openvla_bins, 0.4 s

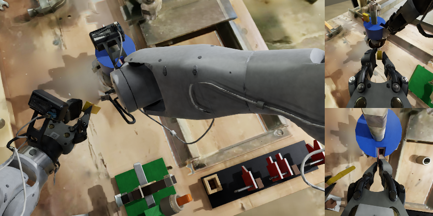R -86 -81 754, -24 -16 96, 89 -43 15, 5. L -179 2 702, 43 -66 62, 88 44 -15, 12. Camera 798, 0 -32 -95

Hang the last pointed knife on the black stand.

133 125 129 128 128 129 0 128 128 128 128 128 128 0
